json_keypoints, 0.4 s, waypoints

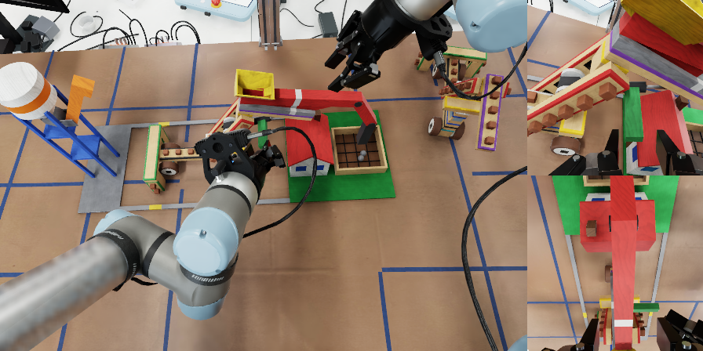R 615 -122 325, -2 51 -86, -100 -2 1, 50. L 525 20 220, 78 -19 -60, 2 -95 32, 34. Camera 192 -19 828, 41 5 -91, 0 -100 -5
{"right": {"points": [617.8, -183.0, 428.7, 650.2, -121.3, 325.0, 580.5, -123.0, 325.6]}, "left": {"points": [431.4, 42.3, 292.2, 525.6, -5.6, 229.3, 524.4, 45.6, 211.7]}}

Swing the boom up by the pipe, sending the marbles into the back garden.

{"right": {"points": [618.0, -183.9, 429.1, 650.7, -122.3, 325.4, 580.8, -124.0, 325.9]}, "left": {"points": [421.8, 44.9, 298.8, 516.1, -2.9, 236.0, 514.8, 48.3, 218.4]}}
